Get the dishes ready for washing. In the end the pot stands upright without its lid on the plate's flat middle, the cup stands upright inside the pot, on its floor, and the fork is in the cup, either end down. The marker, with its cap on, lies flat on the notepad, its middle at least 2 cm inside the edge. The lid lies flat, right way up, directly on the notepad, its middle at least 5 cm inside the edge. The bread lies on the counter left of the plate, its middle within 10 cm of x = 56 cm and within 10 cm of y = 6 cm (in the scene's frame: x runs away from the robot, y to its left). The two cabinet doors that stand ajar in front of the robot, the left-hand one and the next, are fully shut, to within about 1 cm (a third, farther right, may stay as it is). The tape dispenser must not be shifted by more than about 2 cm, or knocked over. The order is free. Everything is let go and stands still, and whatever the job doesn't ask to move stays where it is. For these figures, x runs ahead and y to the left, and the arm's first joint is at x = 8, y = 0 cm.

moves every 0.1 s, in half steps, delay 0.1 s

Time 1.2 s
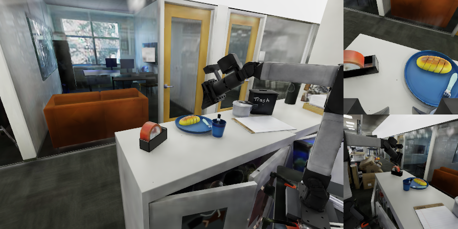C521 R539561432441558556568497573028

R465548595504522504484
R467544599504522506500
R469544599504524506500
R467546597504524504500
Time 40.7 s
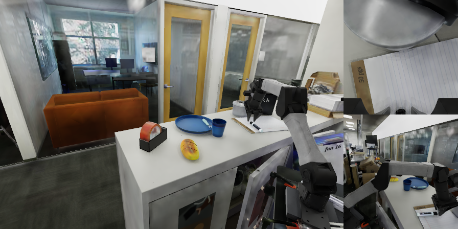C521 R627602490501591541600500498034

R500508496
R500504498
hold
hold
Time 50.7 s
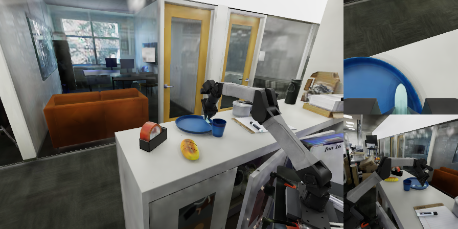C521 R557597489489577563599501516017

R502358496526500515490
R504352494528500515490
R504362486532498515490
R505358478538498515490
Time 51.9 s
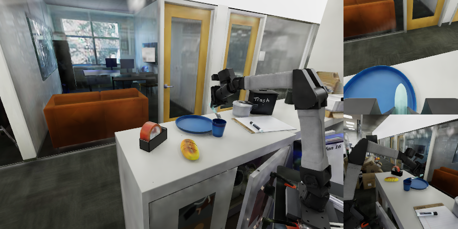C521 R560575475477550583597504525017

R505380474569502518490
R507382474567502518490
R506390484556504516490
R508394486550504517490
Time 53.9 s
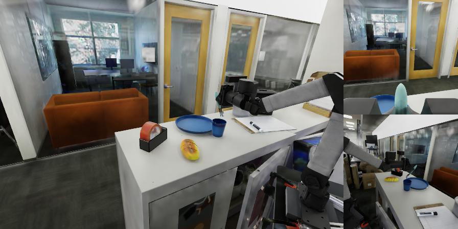C521 R562558462470496595595500530017

R498504502
R498508502
R498506502
R498506502
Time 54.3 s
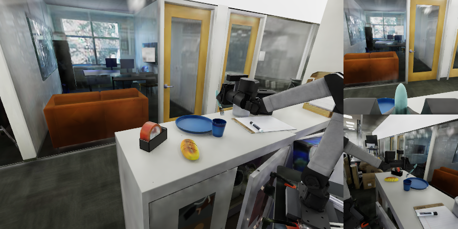C521 R562557461471494596596500529017

R498506502
R498506502
R498506502
R498506502
R498506502
R498506502
R498506502
R498506502
R498506502
R498506502
R498506502
R498504502
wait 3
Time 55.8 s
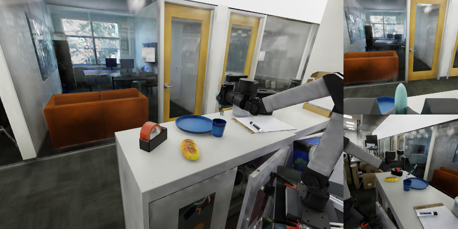C521 R562558462471495596596499529017

hold
R500496500
R500524500
R500554500
R500578498500498502490
R502588496
R502568494
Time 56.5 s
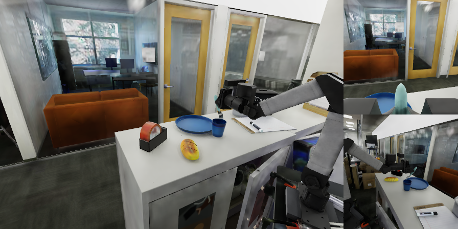C521 R562566462471498596596499529017

R502540496506498506490
R504520496510498510490
R504518496510498510490
R504522494508498508490
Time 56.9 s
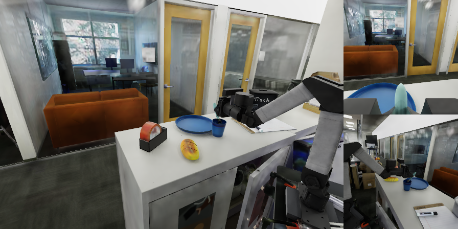C521 R562574462471499596596498529017

R502522492506498506490
R502518492504498506490
R504516492504498506490
R506518494504498504490
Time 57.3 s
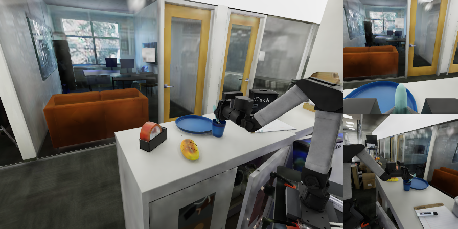C521 R562578462471497596596499529017

R506522492
R504518492
R504512492
R504506492504498504490
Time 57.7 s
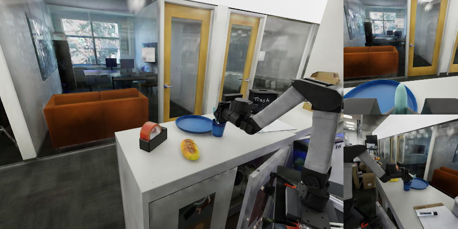C521 R562580462471497596596499529017

R506506492
R506508492
R506510492
R502506492
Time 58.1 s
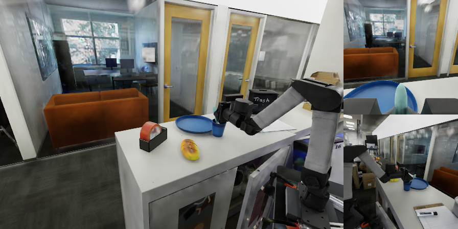C521 R562580462471496596596499529017

R498500496
R498496498
hold
hold
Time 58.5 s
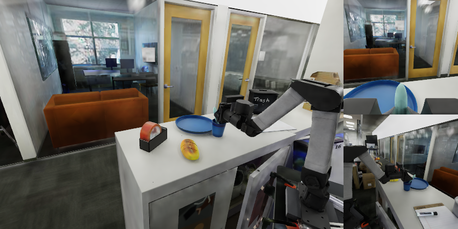C521 R562580461471495595596500529017

hold
hold
hold
R500502500498500500522
R500502500498500500522
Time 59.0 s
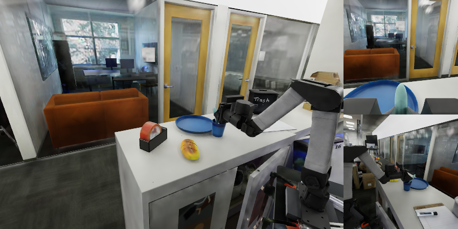C521 R562580461470495595595500530018

R500502500498500500521
hold
hold
hold
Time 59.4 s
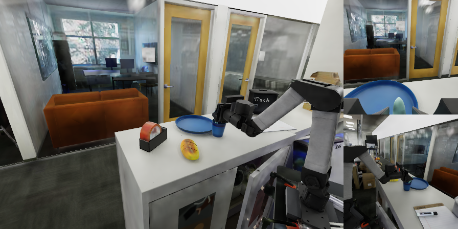C521 R562580461470495595595500530038

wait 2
R502466494
R506430488
R533426477496502498500
R557422472496504502500
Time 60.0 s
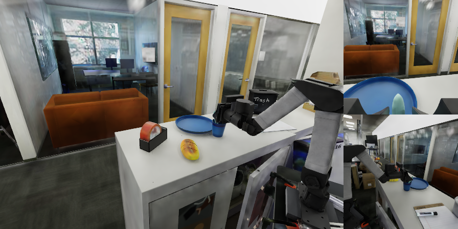C521 R563579460470499595595498530038

R559448474494504502500
R571500476484504496500
R575544470478502491500
R579564466474502489500
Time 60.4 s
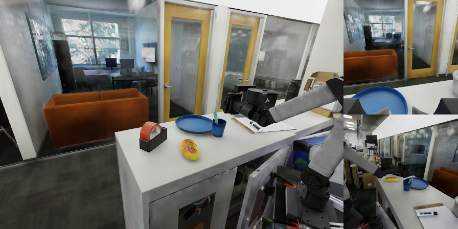C521 R572568456472497596596501528038

R559546470480502493500
R555532470484500496500
R559528468486500498500
R577534466484502496500
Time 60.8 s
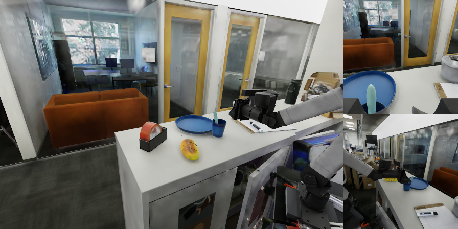C521 R583576452474509596597500526038

R559528472486502496500
R555530470486500496462
R557534466484498496462
R573542462482500496476
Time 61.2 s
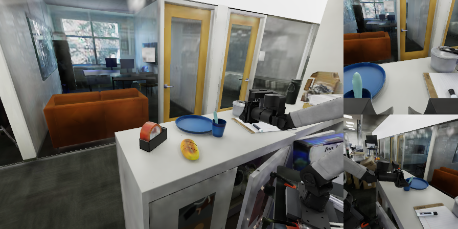C521 R595581448477516596597501523003

R555532470484500496500
R551534469484498496500
R553538467484496494500
R569542460482498494500
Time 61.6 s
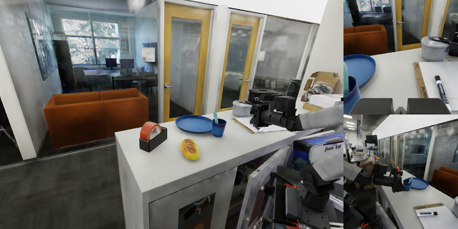C521 R605584445480522595598503520000

R573544460482498492500
R569544458482496492500
R555542462482494492500
R555542460482492490500
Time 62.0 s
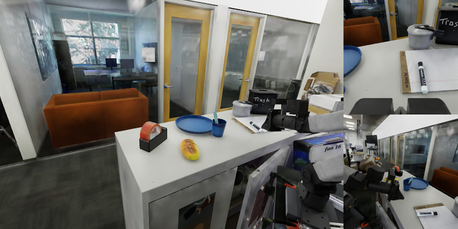C521 R619589440485530594599504515000

R555540460482492490500
R551534465486492492500
R551534465486492492500
R553536463486492492500
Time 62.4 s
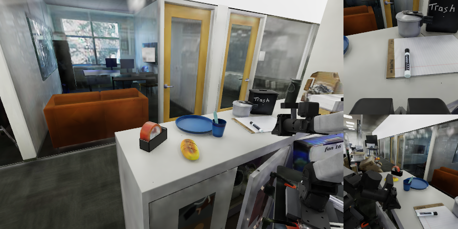C521 R630595435487539591599503513000

R549534467486492492500
R551542469484492492500
R551546471484490492500
R557542472486492492500
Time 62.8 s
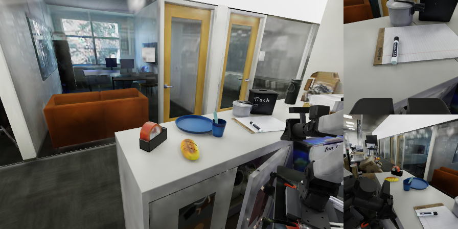C521 R641602429489547587599504511000

R549548479490492492500
R540554487494492490500
R536562491498492490500
R528572497502492488500
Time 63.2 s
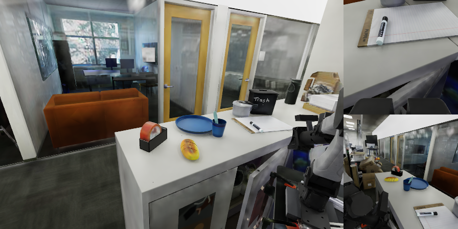C521 R647611425488554583599506510000

R520576503506494488500
R514568516512492486500
R519556524516494484500
R515524550520496481500
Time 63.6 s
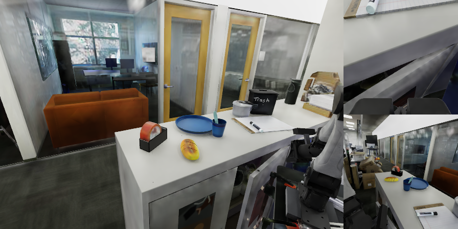C521 R647628421484559579599510512000

R508500570521498479500
R502478584521498479500
R502474580518504484500
R512474572514510486500
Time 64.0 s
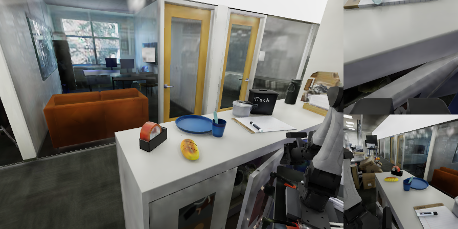C521 R643632427481557580598507518000

R524472559512512488500
R522472559514510488500
R522470559514508488500
R520474555514508488500
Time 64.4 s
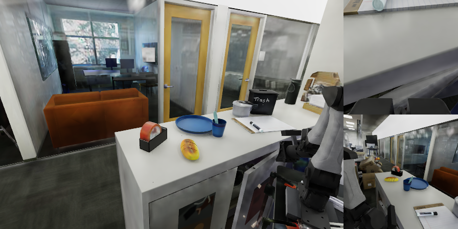C521 R641632432483557580598506517000

R519474553512508488500
R519472551512508488500
R519472549512508490500
R519474549512508490500
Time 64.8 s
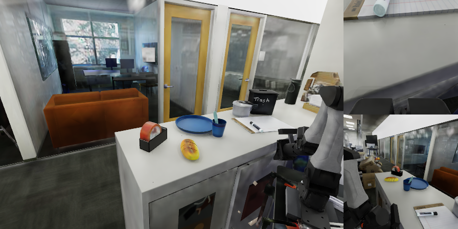C521 R640632435483557581598505516000

R519476545512508490500
R521476539512506490500
R523476535512506490500
R523478533512506490500
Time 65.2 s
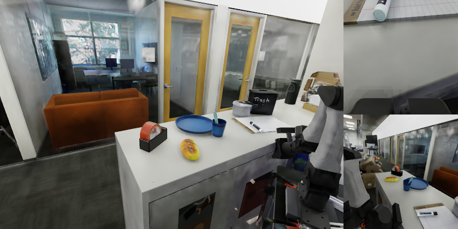C521 R639631437484557581599505516000

R523478533512506490500
R523478533512506490500
R523478533512506490500
R521478533512504492500
R521478531512504492500
R521478531512504492500
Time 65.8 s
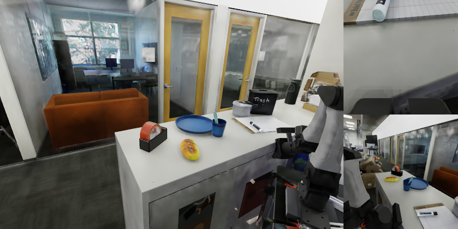C521 R639631437484557581599505515000

R534468507512504492500
R548460483512504490500
R551456471512504490500
R539444465508498492500
R519446459500492498500
R509436470494490502500
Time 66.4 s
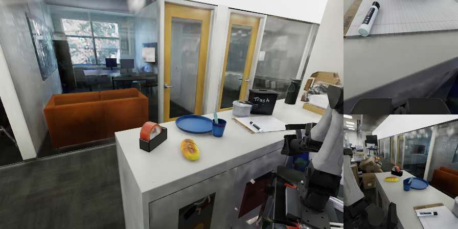C521 R649623435492551586600499509000

R510420486494490502500
R506400518496492502500
R503392534496494502500
R489418548496498504500
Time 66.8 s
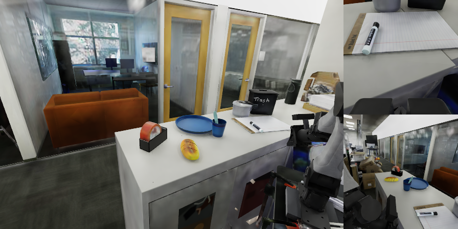C521 R653608437492549586599498511000

R477446555498500506500
R472472557496504508500
R485494540492508508500
R493490550496512504500
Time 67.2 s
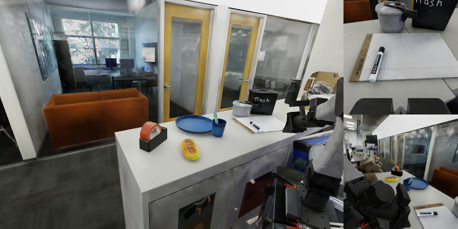C521 R649597447487546588599499515000

R496478562502514502500
R492470578504514500500
R500470566508512498500
R504464572510514498538
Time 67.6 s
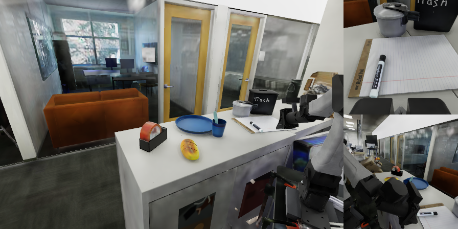C521 R645596456488548587599502513000

R504462576512514498538
R498458590512514498531
R498462574512512498509
R500460574512512498500
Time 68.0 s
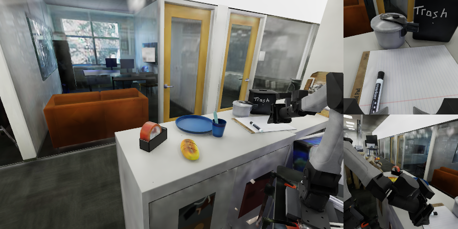C521 R643592467490545589599502510040

R500462576512514498500
R496460590512512498500
R496466572512510498500
R498466570512512498500
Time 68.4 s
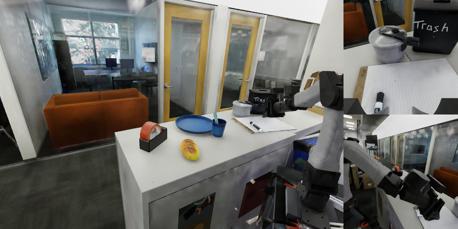C521 R641587480493541591600501508039

R498466574512512498500
R494462588512512498500
R494468570510510498500
R496468568510512500500
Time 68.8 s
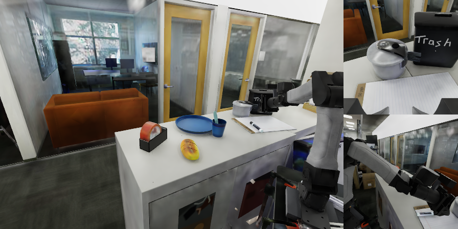C521 R638583492495537593600500505039

R496472570508512500500
R494470584508512500500
R494482564504510500500
R492486558502510500500
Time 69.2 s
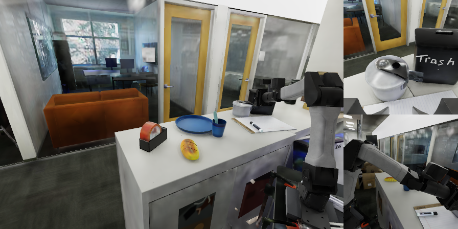C521 R637578503498531595600500502039

R493494554500510500500
R496496556498510500500
R495502548496510500500
R499510530494508500500
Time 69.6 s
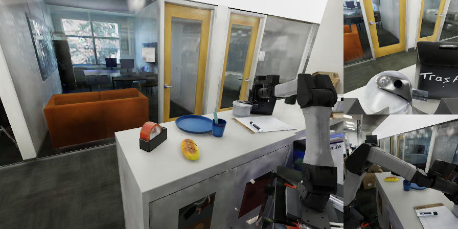C521 R635573513500526597600500500039

R501512524494508500500
R501514520494508500500
R499514522494508500500
R498514518494506500500
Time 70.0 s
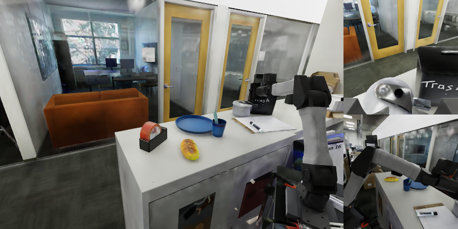C521 R634572518502525597600500498039

R498514516494506500500
R500514516494506500500
R500514516494506500500
R498514514494506500500
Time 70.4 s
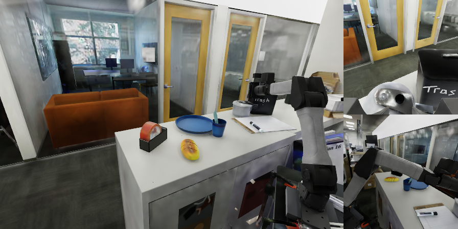C521 R633571520503524597600500497039

R498518508494504498500
R500520504494504498500
R502520502494504498500
R504520502494504498500
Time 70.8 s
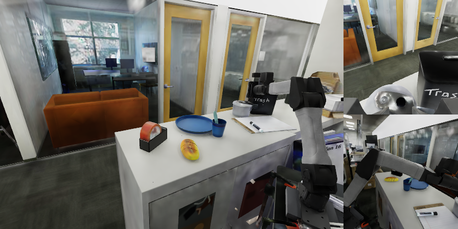C521 R633570521503524597600501497039

R504520502494504498500
R504520502494504498500
R502518502494504500500
R500512500
hold
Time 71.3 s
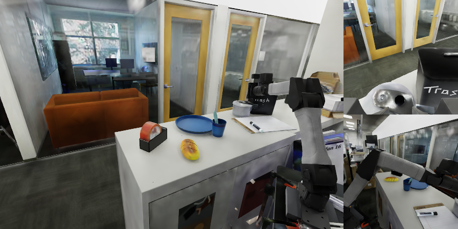C521 R633573521505526596600500495039

hold
R500494500
R502494500
hold
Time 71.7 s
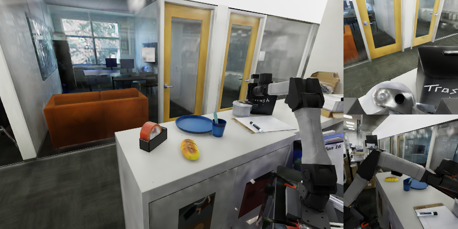C521 R633573521505527596600500495039

hold
R499500522502498500500
R495502542
R494508560504498500500
R492522558502498500500
R491530536
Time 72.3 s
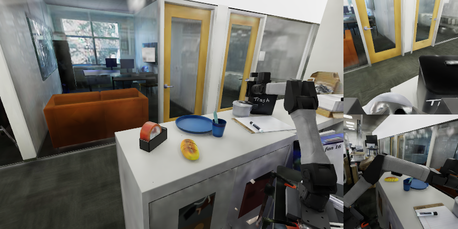C521 R633571530505522597600500495039

R491532528
R493524526496498500500
R495510522
R496512510
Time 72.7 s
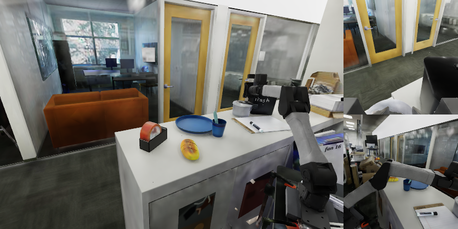C521 R632573535504522597600500495039

R496516500
R496516500
R496514500
R496514500
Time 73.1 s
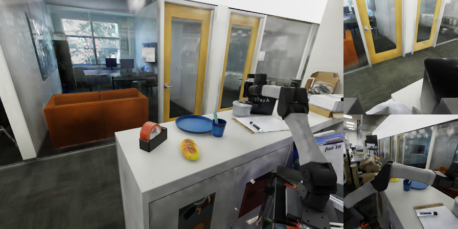C521 R632574535504522597600500495039

R498512500
R498520502
R498526502496498500500
R498530502
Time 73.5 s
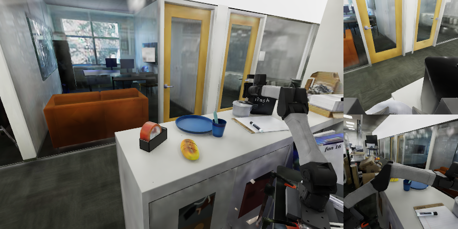C521 R632575535504523597600500496039

R498524502
R498522502496498500500
R498524502
R498526502496498500500
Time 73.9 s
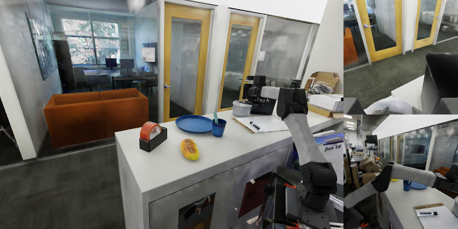C521 R632577536504525597600500496039

R498526500
R500518500
R498514500
R498514500
